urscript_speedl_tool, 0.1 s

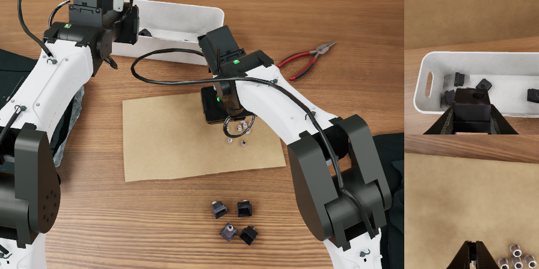R 28 865 451, -11 96 25, 98 7 19, 7. L -171 739 596, 6 65 75, 99 3 -11, 26. Camera 910, -2 91 42, 100 2 0

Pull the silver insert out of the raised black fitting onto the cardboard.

speedl(in_tool([0.000, -0.004, -0.008, 0.00, 0.00, 0.00]), a=5) # right
rq_move(255) # right
speedl(in_tool([0.033, -0.045, 0.086, 0.03, 0.02, -0.01]), a=5) # left
rq_move(255) # left
